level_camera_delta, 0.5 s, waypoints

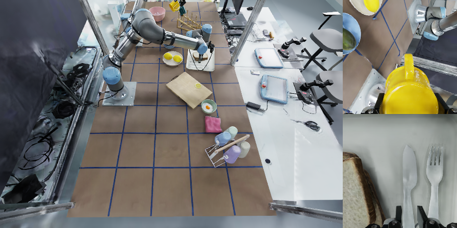R 272 964 1113, -1 100 0, -14 0 -99, 25. L 44 664 1490, -73 46 -50, -25 -87 -42, 66. Camera 1010, 0 87 49, 100 -1 0

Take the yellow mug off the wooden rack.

R500500500500500500499 L462515448436460519460
